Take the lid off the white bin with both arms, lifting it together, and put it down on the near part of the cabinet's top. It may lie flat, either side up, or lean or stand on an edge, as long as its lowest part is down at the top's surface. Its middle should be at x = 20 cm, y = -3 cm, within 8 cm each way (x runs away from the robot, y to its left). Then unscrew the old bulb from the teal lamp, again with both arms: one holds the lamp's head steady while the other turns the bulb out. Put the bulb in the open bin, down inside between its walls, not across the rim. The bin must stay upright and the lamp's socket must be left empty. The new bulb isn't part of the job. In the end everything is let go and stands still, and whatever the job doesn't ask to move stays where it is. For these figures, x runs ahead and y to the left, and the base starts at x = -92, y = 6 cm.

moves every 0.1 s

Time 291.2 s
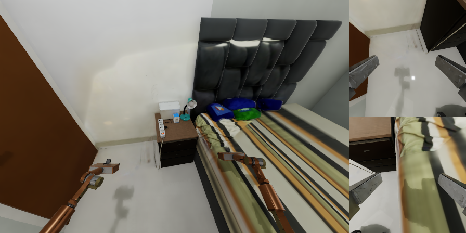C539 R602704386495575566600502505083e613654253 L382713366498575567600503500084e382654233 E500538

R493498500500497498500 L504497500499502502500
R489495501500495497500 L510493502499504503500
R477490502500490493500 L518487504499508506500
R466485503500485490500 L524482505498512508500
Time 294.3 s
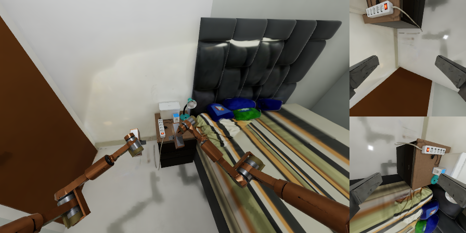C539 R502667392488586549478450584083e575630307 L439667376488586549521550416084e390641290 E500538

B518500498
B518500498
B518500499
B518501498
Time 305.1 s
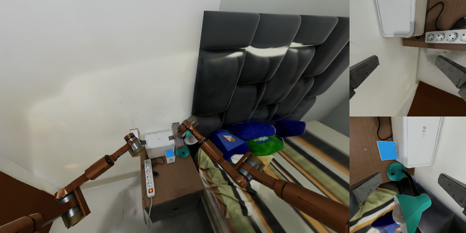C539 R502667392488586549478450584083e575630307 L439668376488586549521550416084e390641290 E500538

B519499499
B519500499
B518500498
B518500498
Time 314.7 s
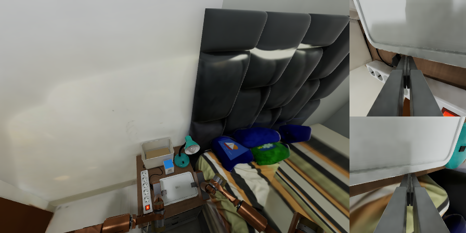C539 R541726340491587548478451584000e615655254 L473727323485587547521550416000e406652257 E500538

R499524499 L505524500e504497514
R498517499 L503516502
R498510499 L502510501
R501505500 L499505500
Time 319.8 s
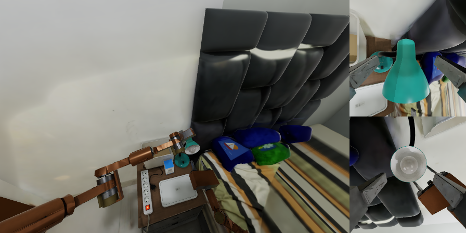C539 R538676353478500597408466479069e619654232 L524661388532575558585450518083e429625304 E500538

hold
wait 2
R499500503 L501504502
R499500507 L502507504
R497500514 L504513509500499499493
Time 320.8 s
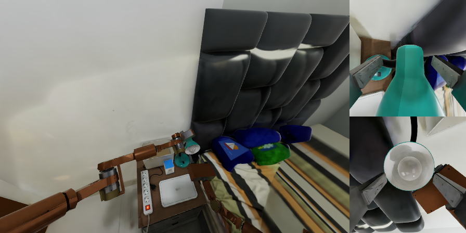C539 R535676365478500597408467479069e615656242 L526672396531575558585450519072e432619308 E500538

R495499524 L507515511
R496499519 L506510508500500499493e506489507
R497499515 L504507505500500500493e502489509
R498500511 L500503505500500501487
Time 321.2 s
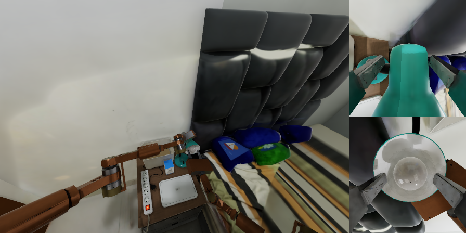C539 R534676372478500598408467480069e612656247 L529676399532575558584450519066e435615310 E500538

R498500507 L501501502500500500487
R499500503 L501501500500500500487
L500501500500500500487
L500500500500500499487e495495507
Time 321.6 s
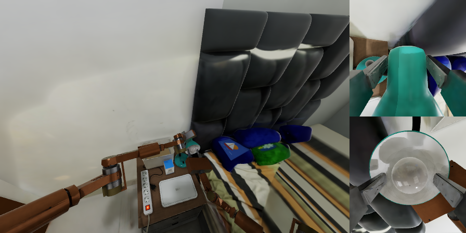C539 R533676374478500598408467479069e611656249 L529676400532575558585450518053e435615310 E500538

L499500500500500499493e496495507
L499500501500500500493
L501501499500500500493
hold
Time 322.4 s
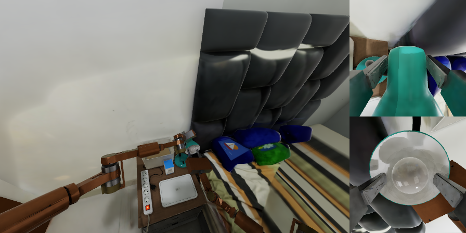C539 R533676374478500598408467479069e611656249 L529676400532575559584450518053e434614312 E500538

hold
R499501506
R497501512
R497500511
R499500506
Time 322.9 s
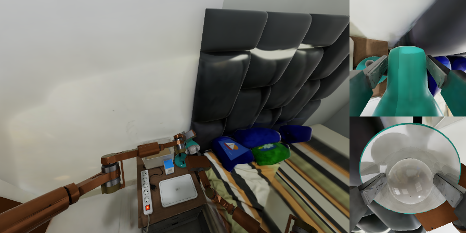C539 R533676378478500598408467479069e610656252 L529676400532575559584450518053e434614312 E500538

R499500503499500500495
R500500501499500500495
R500500500500500500493
R500500500500500500493
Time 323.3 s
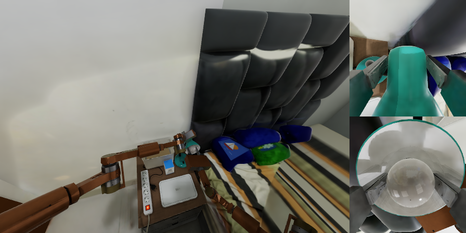C539 R532676379478501598408466480061e610656252 L529676400532575559584450518053e434614312 E500538

R500500499500500500493
R500501499500500500493
R500501500500500500493
R500500500500500500495
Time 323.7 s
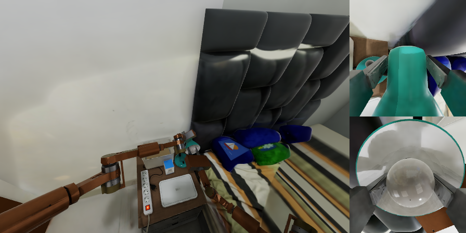C539 R532676379478501598408466480055e609656252 L529676400532575559584450518053e434614312 E500538

R500500500500500500495
R500500500502500488507
R500501500505500476500
R500501499508500463500
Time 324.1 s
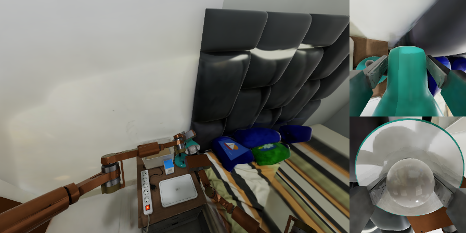C539 R532676379478500598404485478055e609656252 L529676400532575559584449519053e434614312 E500538

R500500499509500451500
R500500499509500448500
R500500499510500449500
R500501499510500449500
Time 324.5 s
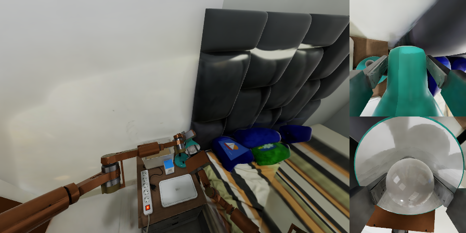C539 R532676379478500598423562483055e604656247 L529676400532575559584449519053e434614312 E500538

R500501499510500449500
R500500499510500449500
R500501499510500448500
R500501499510500449500
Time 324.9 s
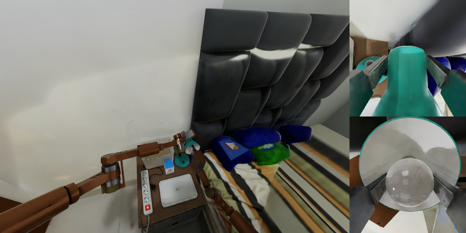C539 R533676378478500598504600501055e598655241 L529676400532574559584449519053e434613312 E500538

R500500500510500449500
R500501500509500448500
R500501499509500449500
R500501499510500449500
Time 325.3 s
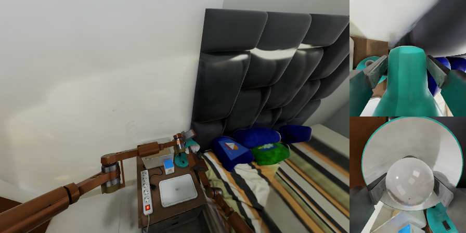C539 R533676378478500598575564517055e592654237 L528676400532574559584449519053e434613312 E500538

R500501499510500448500
R500500499510500448500
R500500499510500449500
R500501499509500449500
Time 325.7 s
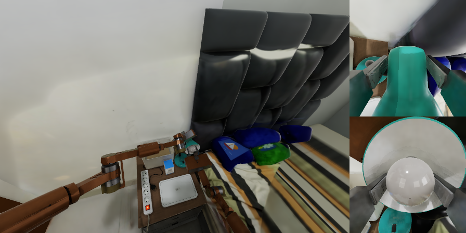C539 R532676378478501597597486522055e586653234 L529676400532575559584449519053e434613312 E500538

R499500499510500448500
R499500500510500448500
R500501500510500448500e492498497
R500500499510499449500e494498497
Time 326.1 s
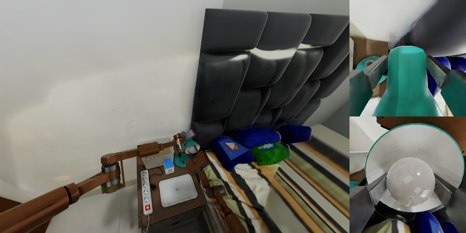C539 R532676378478501598555417513055e580651232 L529676400532574559584449519053e434613312 E500538

R500500499509499449500
R500500498508500460500
R500500496506500472500
R500500494503500486500
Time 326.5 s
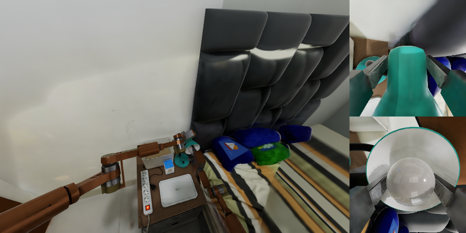C539 R533676377478501597503400502055e577650230 L529676400532575559584449519053e434613312 E500538

R501500493
R501500496e508502497
Re507502500
hold
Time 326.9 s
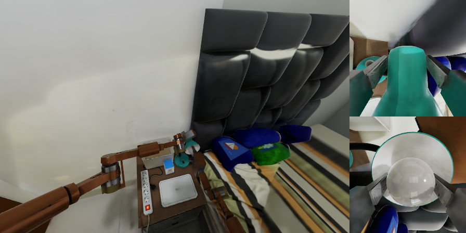C539 R533676375478501598503400502055e578650228 L529676400532575559584450518053e434613312 E500538

hold
hold
R500500497
R501500494
R502501489499500503500
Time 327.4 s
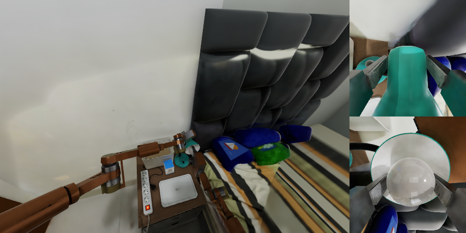C539 R533675375478501598503400501055e578650227 L529676400532575559584450519053e434613312 E500538

R503500484498500507500 Le498493507
R504501477496500518500 Le497492508
R505501473495500527500
R506501470493501537500e524500477 L500500500499500500506
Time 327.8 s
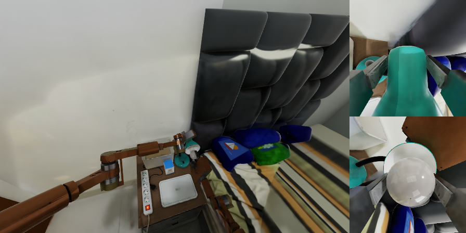C539 R535675365478500598529405507055e582649219 L529676400532575559584450518053e433612313 E500538

R506501468491501546500e528500477
R501500472487500543500 L499499498500500500522
R496497475485500538500 L498497497500499500522e492493510
R485492482481500529500 L493490492500500501507e483493513
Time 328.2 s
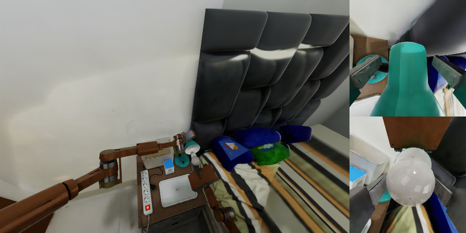C539 R535674352477509597583450524055e589648209 L528675398532575558584449519075e430611315 E500538

R475488488476499521500 L488484488
R467484493472498515500 L479478482499501501500
R461480497470496510500 L471475477499501502500
R464482502468497505500 L459479477498500504507
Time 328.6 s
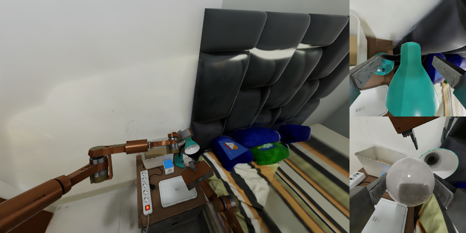C539 R521669349468543585589482543055e577645210 L519664390531576558585451519078e416612319 E500538

R464480505471497505500e490518567 L451484476497500505507
R465486514480495503500e490513570 L444492476497501506500
R467494522486494502500 L440498476497501506500
R470502528491494500500 L436504477497500506500e449514490
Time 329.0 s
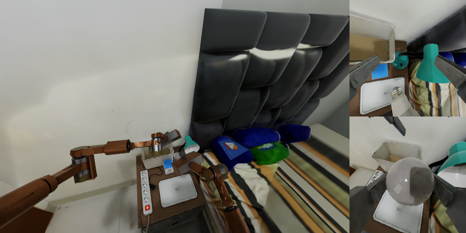C539 R506666355461564566586498552055e572649237 L495659379525580555588458521082e396614320 E500538

R472507533494493498500e504503567 L434507477497501506500e449516485
R472508535495493497500e512501571 L434509476496501506500
R476509538496493496500 L434509476496501506500
R475509537496493497500 L434509476496501506500
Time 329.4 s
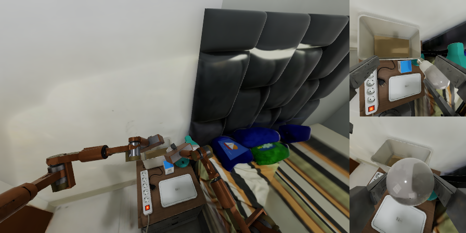C539 R493670369458571556579500561055e571647264 L467661369519584552591466522082e373618312 E500538

R473510535496493497500e503486561 L434509476496501507500e451506477
R475509533497494497500e507484561 L435509476496501507500e452507472
R479508532497494497500 L435510474496500506500
R484505524497495498500 L434509474496501506500
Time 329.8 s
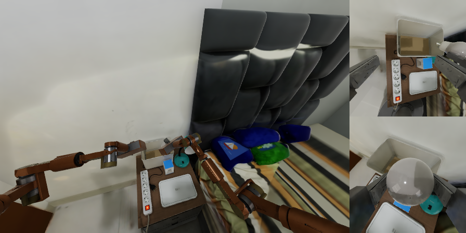C539 R483675381456576547573500568055e570641285 L439664359512587548594475523082e353619301 E500538

R488502517499497499500 L435508475496501506500
R493502508e505493519 L442508478496501505500e458496467
R498501502e510497514 L450508480496501505500e465498466
L465508483497500503500
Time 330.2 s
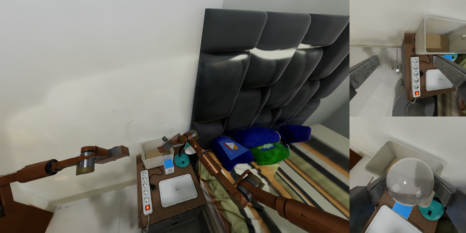C539 R480676384455577546572500569055e571638292 L416666351506590544595482525082e336617289 E500538

L478505489498501502500
L490504493
Re503499504 L498503496e500502498
Re503499505 L501502497
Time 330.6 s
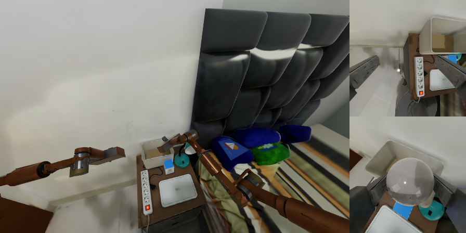C539 R480676384455577546572500569055e571638292 L412666350505590544595483524082e332615285 E500538

L502503496
L501503496
L501503496
L501502498
hold
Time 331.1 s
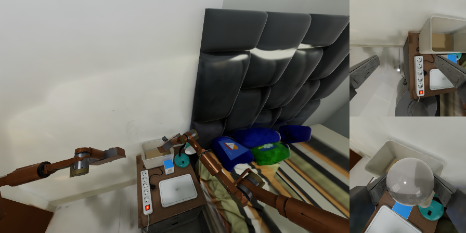C539 R480676384456577546572500569055e572637293 L412666349505590543596483524082e332616285 E500538

hold
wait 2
R499504501
R497509502
R495517505
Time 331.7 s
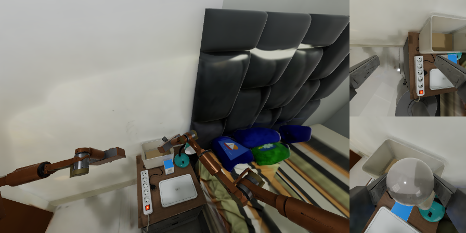C539 R480679386456577546572500569055e571637293 L412666349505590543596483524082e332616285 E500538

R494523507e500495508
R492529508e498493510
R492534510
R492534509
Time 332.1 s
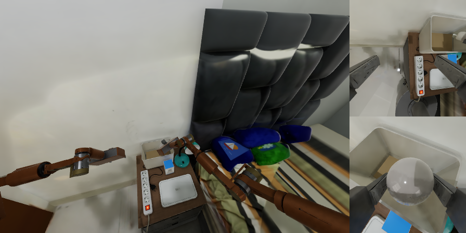C539 R477692390456577546573500569055e570634297 L413666349505590543596483524082e332616285 E500538

R491531509499499499500
R491526508
R493521507
R495517504
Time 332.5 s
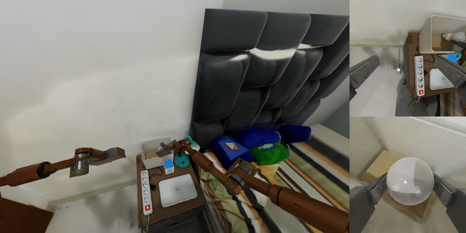C539 R474703393456578545572500569055e565629301 L413666349505590543596483524082e332616285 E500538

R496512503
R497507502
R498504501
R499502501500500500516
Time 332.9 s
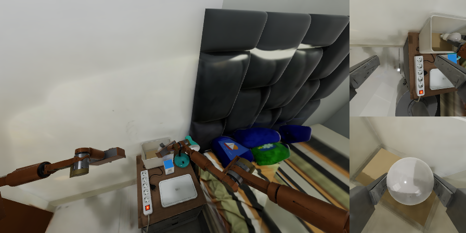C539 R473706394456578545572500569061e562627302 L413666349505590543596483524082e332616285 E500538

R500501500500500500516
hold
hold
hold
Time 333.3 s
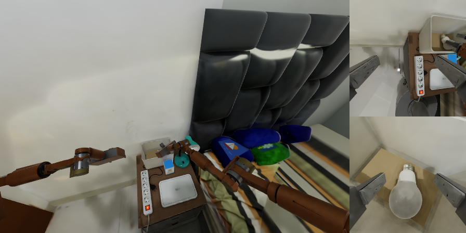C539 R473706394456578545572500569071e562627302 L413666349505590543596483524082e332616285 E500538

hold
hold
hold
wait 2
R501496498
